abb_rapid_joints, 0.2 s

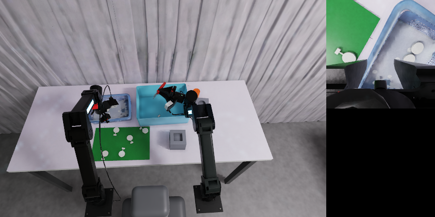R joints 4 151 92 78 -66 -74, 545 -43 205, 30 94 14, 8 12 -99, 26. L joints 4 129 98 -52 -2 63, 454 294 90, 13 1 -99, 84 53 11, 51. Camera -165 -30 1096, 55 -3 -83, -3 -100 1
T_ROB_R: MoveAbsJ [4.1,151.3,91.7,78.1,-65.7,-74.4], vmax, fine, tool0;
T_ROB_R: g_MoveTo 26.2;
T_ROB_L: MoveAbsJ [4.2,129.1,97.7,-51.9,-1.6,63.1], vmax, fine, tool0;
T_ROB_L: g_MoveTo 51.0;

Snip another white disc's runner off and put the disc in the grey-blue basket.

T_ROB_R: g_MoveTo 25.0;
T_ROB_L: MoveAbsJ [4.3,123.2,87.8,-47.6,-1.8,58.1], vmax, fine, tool0;
T_ROB_L: g_MoveTo 52.2;
